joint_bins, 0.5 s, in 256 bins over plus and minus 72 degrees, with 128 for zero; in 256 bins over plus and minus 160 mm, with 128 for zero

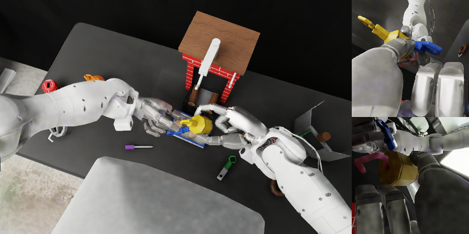R joints 58 -49 14 88 -72 -1 34, 391 -21 250, -33 90 -30, -93 -37 -8, 44, tips -50 -72 198, -49 -125 198, -22 -78 96, -3 -81 91, 17 -87 82. L joints 78 -35 -20 65 -9 48 11, 379 29 211, -54 -78 32, 28 -53 -80, 9, tips -37 93 189, -37 110 190, -17 82 97, 2 84 90, 22 86 82. Camera 197 -12 875, 30 9 -95, 28 -96 0

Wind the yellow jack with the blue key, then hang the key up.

128 128 128 128 128 128 128 0 128 128 128 128 128 128 128 128 128 128 128 128 128 128 128 130 127 128 131 132 125 124 0 128 128 128 128 128 128 128 128 128 128 128 128 128 128 128
